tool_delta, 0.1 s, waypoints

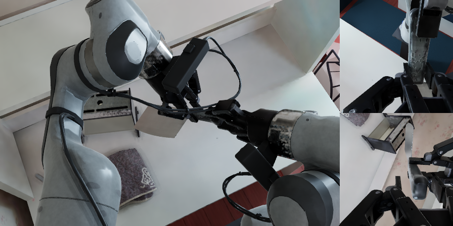R 104 725 297, -62 66 43, -58 -75 32, 48. L 60 763 324, 53 78 -33, -51 -1 -86, 25. Camera 1256, 0 92 39, 100 0 0

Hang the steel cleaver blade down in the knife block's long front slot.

R500500505500499501501 L500500500499500501476
